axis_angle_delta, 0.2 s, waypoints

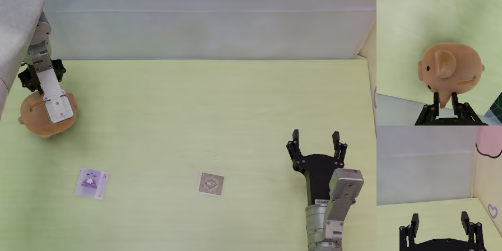R 402 -191 175, 99 -3 -14, -3 -100 -1, 70. L 527 354 128, -8 14 -99, -46 87 16, 21. Camera 157 52 1027, 30 0 -95, 1 -100 0

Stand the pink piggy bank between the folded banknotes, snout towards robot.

right position: 0.0 0.0 0.0; rotation: 0.48 -0.46 0.75 0.1; gripper: 7.0
left position: 0.2 0.1 0.8; rotation: 0.15 -0.84 0.52 0.3; gripper: 0.0
